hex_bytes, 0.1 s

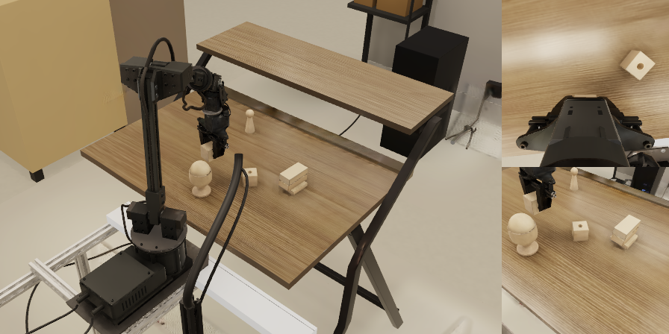R -83 723 1036, -2 100 -1, 64 0 -77, 29. Camera 792, 0 60 80, 100 0 0

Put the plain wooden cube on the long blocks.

8E29137B08018057BF936
